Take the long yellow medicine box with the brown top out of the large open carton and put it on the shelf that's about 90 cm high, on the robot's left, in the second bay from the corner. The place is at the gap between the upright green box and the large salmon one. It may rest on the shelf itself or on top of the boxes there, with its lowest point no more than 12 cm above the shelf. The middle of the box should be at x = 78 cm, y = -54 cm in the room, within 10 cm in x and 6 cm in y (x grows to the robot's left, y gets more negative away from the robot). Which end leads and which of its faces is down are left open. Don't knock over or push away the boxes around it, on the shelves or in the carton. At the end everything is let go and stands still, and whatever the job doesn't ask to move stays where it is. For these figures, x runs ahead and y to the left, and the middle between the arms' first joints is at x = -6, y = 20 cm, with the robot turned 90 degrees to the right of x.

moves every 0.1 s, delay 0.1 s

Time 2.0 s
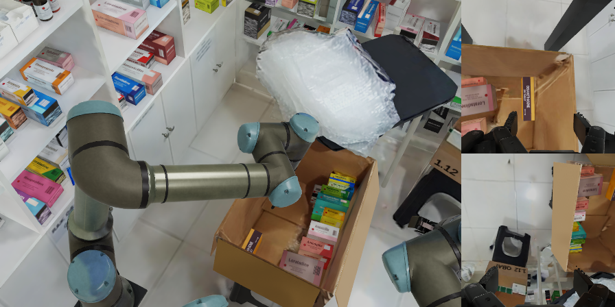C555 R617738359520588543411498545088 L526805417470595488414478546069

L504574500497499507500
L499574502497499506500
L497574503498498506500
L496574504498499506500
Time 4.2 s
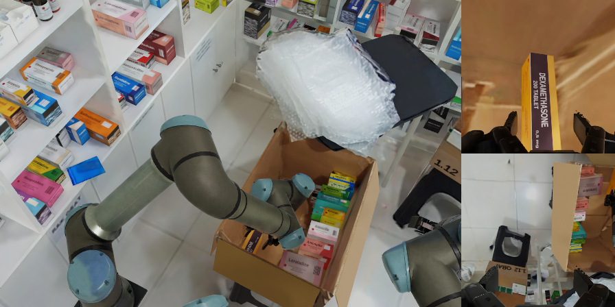C555 R617738359520588543411498545088 L522877420455587479417468545069

L496527499
L498522499
L500515500
L500512500
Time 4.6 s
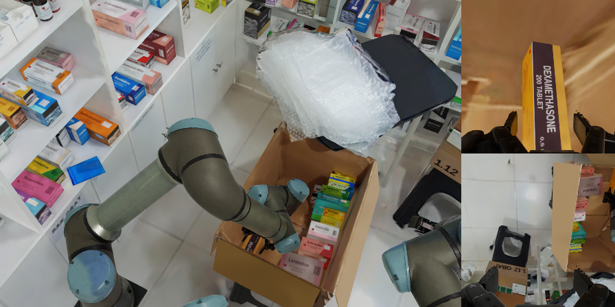C555 R617738359520588543411498545088 L520886420456587478417469545069

L500508500
L500507500
L500504500
hold
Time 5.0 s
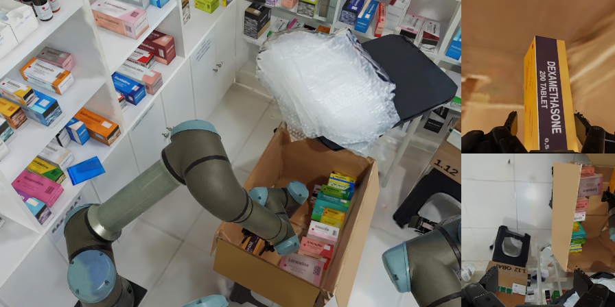C555 R617738359520588543411498545088 L520889420456587478417469545069

hold
hold
L500500499500499500460
L500500499500499500460
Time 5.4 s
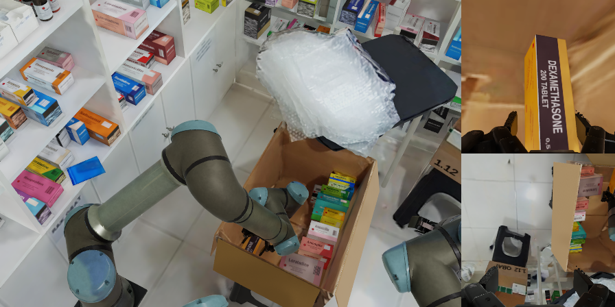C555 R617738359520588543411498545088 L520889420456587478417469545069

L500500500500500500460
L500500500500500500460
L500500500500500500460
L500500500500500500460
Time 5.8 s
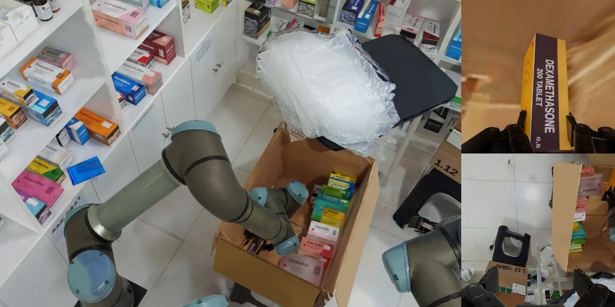C555 R617738359520588543411498545088 L520889419456587478416469545046

L500500500500500500460
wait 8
L501492500
L502483500
L505466501500500498490
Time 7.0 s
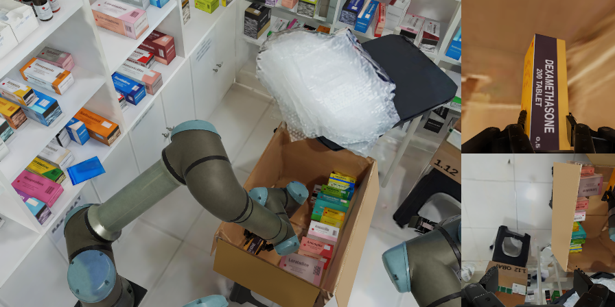C555 R617738359520588543411498545088 L520888419456587478416469545044

L507456501500500497460
L509439501500501496460
L510430501500501496460
L512422501499501495490
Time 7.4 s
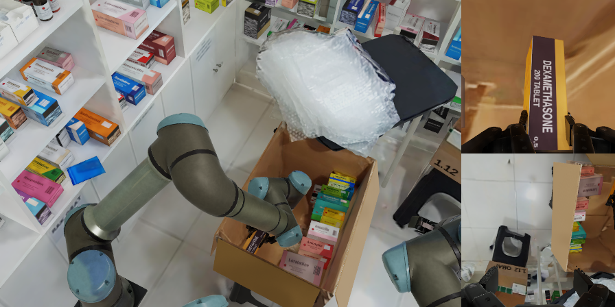C555 R617738359520588543411498545088 L522871420458588478416472546043

L512423500499500495490
L513422501500500495490
L512422501500500495490
L511422501502499493490
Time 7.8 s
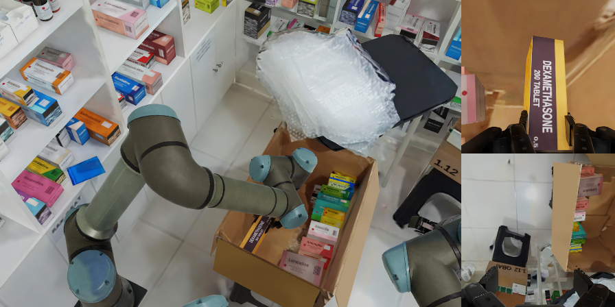C555 R617738359520588543411498545088 L526844420463590478414477546043

L509422501503497492490
L504421502507494490490
L502422502510492489490
L497422504513489487490
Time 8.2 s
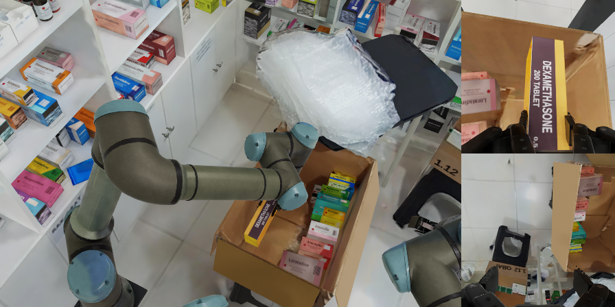C555 R617738359520588543411498545088 L529816421474595481410484541043

L495423506515487487490
L487425513517484488490
L482428519519483489490
L472436528521481491490
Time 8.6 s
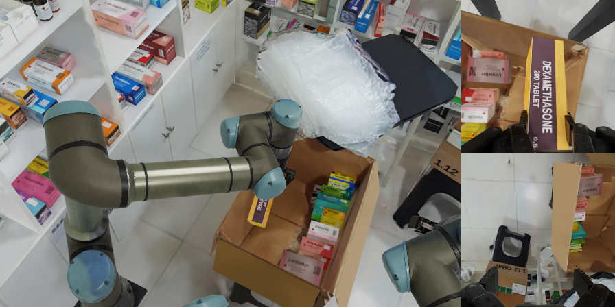C555 R617738359520588543411498545088 L526789424491600497403492523043

L467441532521480493490
L458451540521478496490
L453458544521477498490
L447469549520477501490
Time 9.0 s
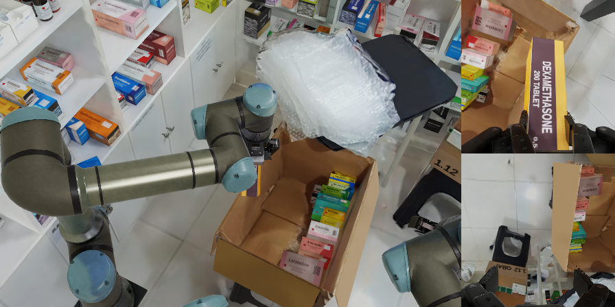C555 R617738359520588543411498545088 L511767439496597525400498492042

L446475550519477503490
L444482552517478505490
L444484552517478505490
L443485552516478507490
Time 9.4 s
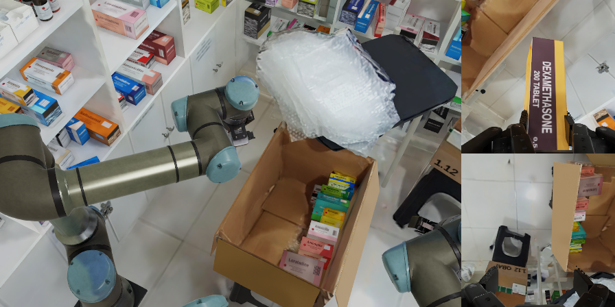C555 R617738359520588543411498545088 L495760456485590542405499467042

L443484552516478508490
L443484553515478509490
L443484552515479509490
L444484552513479511490
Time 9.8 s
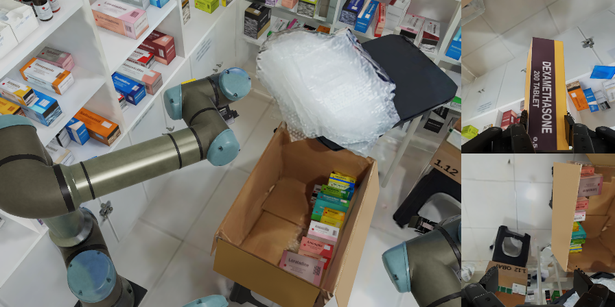C555 R617738359520588543411498545088 L474755475463578551418499443042

L444484551513478512490
L444484552512478513490
L443484551512478513490
L451486545509481512490
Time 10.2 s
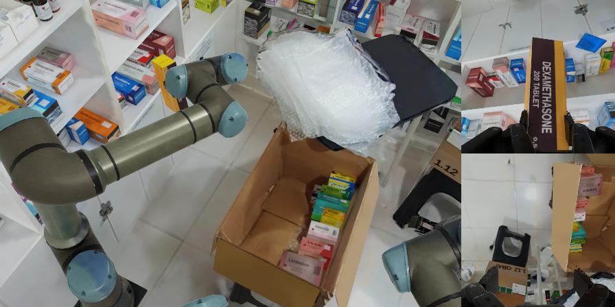C555 R617738359520588543411498545088 L451748497436560548440499420042

L458488538507484510490
L471492526505489507490
L477493520504492506490
L490496510502496503490
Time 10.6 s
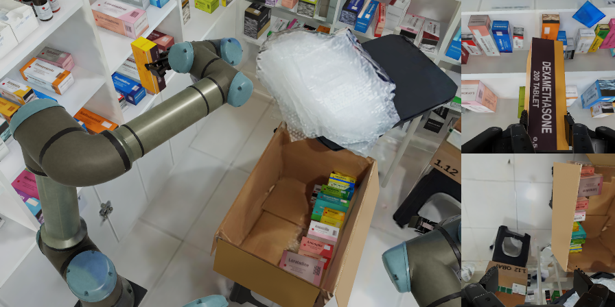C555 R617738359520588543411498545088 L439745508423549540454500411042

L496498505
hold
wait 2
L497501510
L494502520500500501490
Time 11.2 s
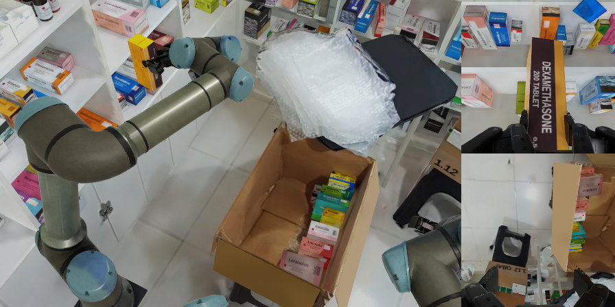C555 R617738359520588543411498545088 L438745510421548539455500411042

L489503537501500502490
L487504545
L483506555502500502490
L482506559502500502490
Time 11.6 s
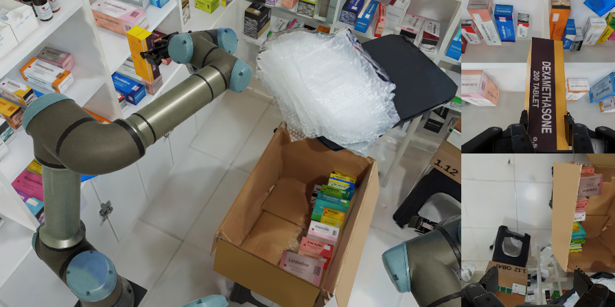C555 R617738359520588543411498545088 L435746523421546540455500411042

L480507561502500503490
L479507560502500503490
L473508557502500503490
L468507554
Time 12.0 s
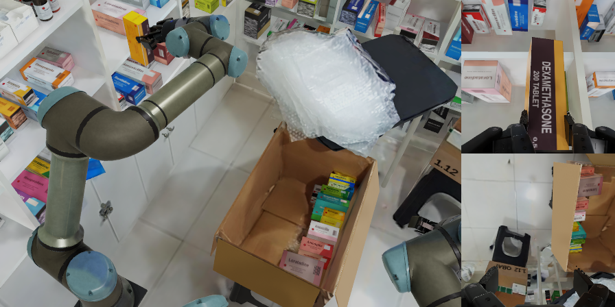C555 R617738359520588543411498545088 L428749544419542541455501411042

L460507548
L455507543501499501490
L448508536
L445508532
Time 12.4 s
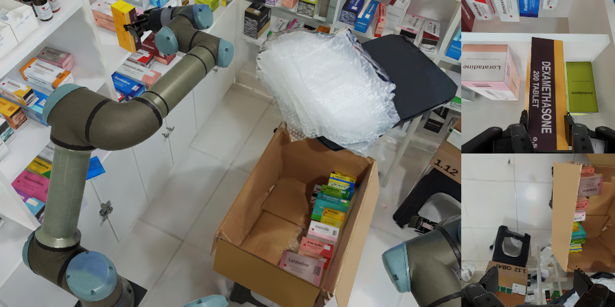C555 R617738359520588543411498545088 L411753564418541541456501410042

L449507525
L455506522
L466504516
L473503513
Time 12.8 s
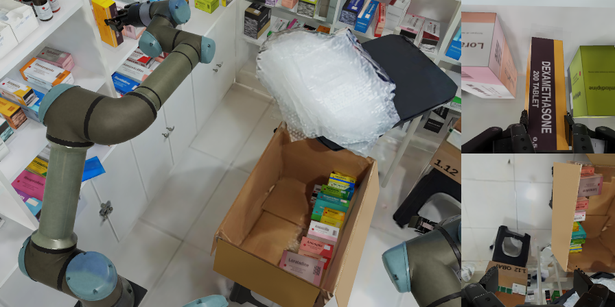C555 R617738359520588543411498545088 L396755572418540541456501410042

L483502508
L487501506
L494501503
L497500502
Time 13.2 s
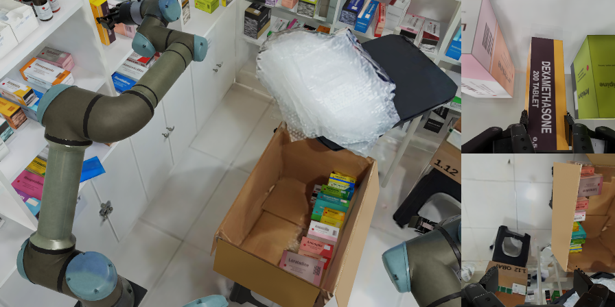C555 R617738359520588543411498545088 L390756575418540541456501410042

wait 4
L500501500
L501502500
L501503500
L501504500
L501504500500501500490
L501503501
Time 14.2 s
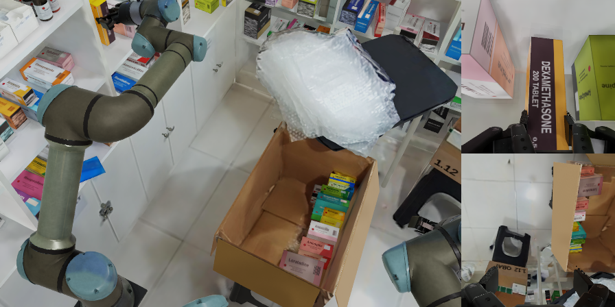C555 R617738359520588543411498545088 L390757575418540541456502410042

L501503500
L501501500
L500503500
L500503500
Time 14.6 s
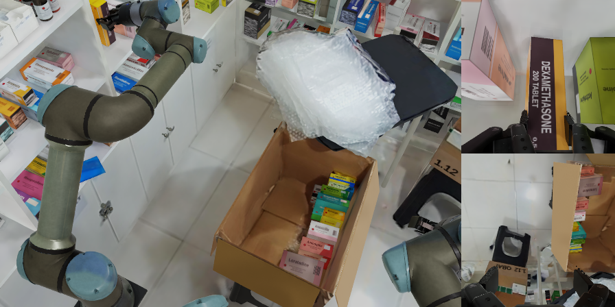C555 R617738359520588543411498545088 L390757575419540542455502411042

L500504500
L500504499
L500504500
L500503500
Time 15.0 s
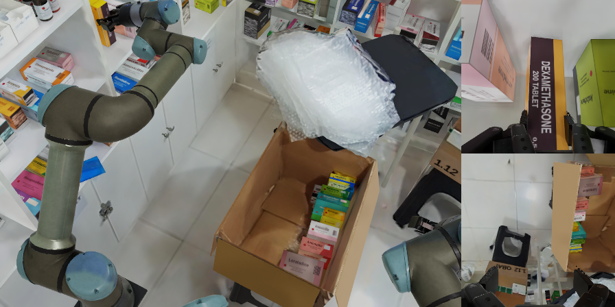C555 R617738359520588543411498545088 L390758575419540542455502411041

L501503500
L500502500
L500503500
L500504500
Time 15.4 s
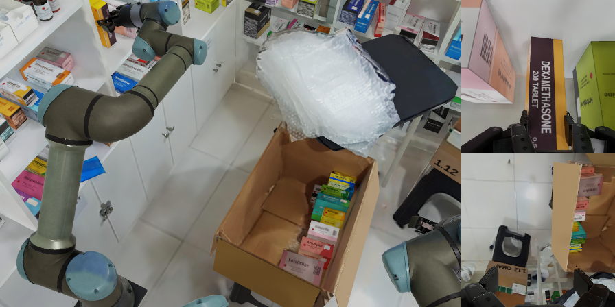C555 R617738359520588543411498545088 L390759575419540542455502411041

L500504499
L500500500
hold
hold
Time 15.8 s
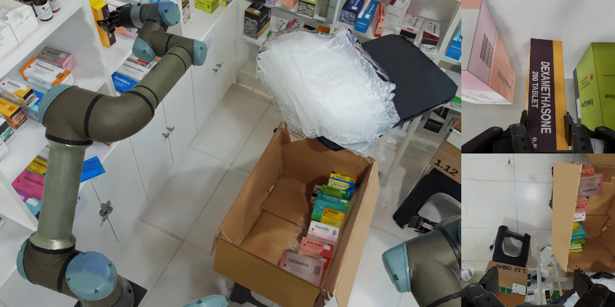C555 R617738359520588543411498545088 L390759575419540542455502411041

hold
hold
L500500500501500500522
L500500500501500500522
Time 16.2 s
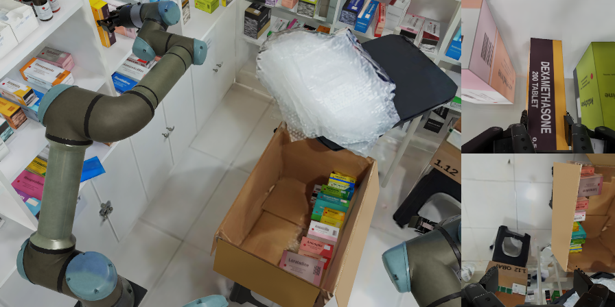C555 R617738359520588543411498545088 L390759575419540542455502411041

L500500500500500500522
L500499500500500500518
L500499500500500500506
hold
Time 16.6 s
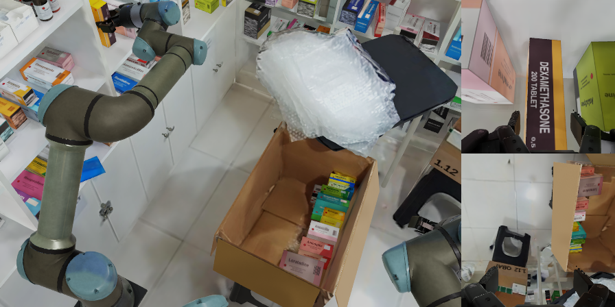C555 R617738359520588543411498545088 L390759576419540542455502411063

hold
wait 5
L505499497
L511498495
L523495490
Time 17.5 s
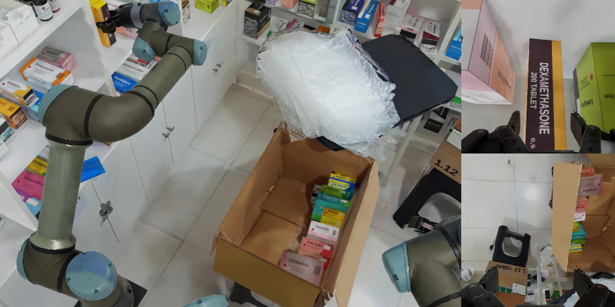C555 R617738359520588543411498545088 L390759575419540542455502411063

L530493487
L543491479
L552490475
L559489473
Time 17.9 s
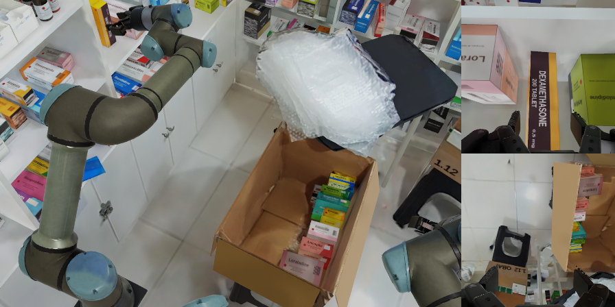C555 R617738359520588543411498545088 L402758569418540542455502411063

L558489473
L549490477
L541490481
L528494488
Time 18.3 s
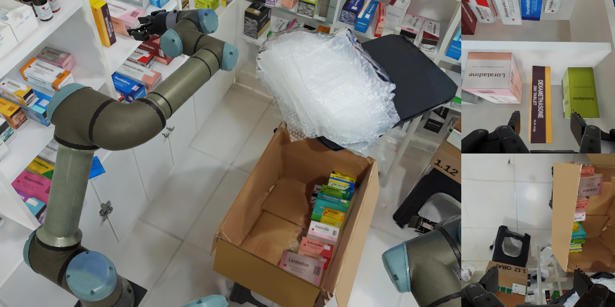C555 R617738359520588543411498545088 L422754559418540542455501411063

L521495491
L511497496
L506497498
L502498500
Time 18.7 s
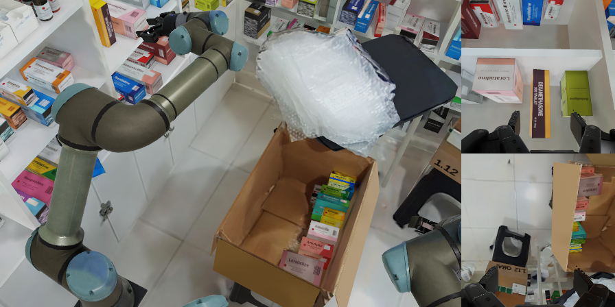C555 R617738359520588543411498545088 L427753556418540542455502411063

hold
hold
hold
hold
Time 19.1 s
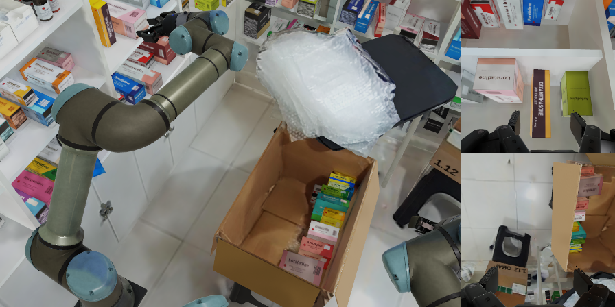C555 R617738359520588543411498545088 L428753556418540542455502411063

hold
hold
hold
hold
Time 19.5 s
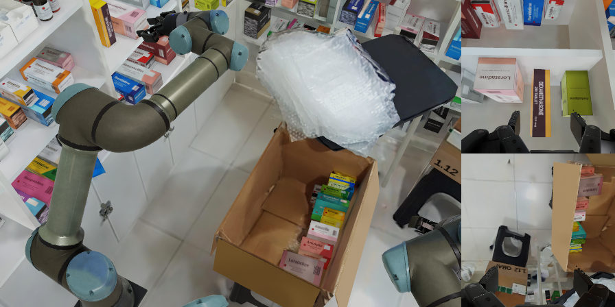C555 R617738359520588543411498545088 L428753556419540542455502411063

hold
hold
hold
hold
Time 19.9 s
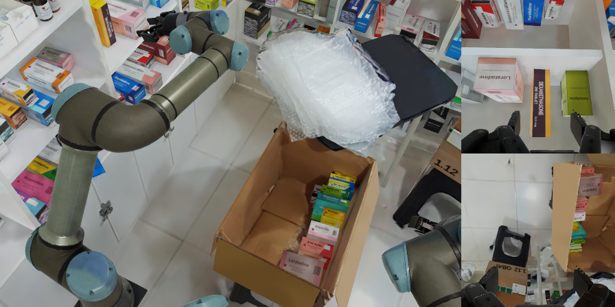C555 R617738359520588543411498545088 L428753556419540542455502411063

done
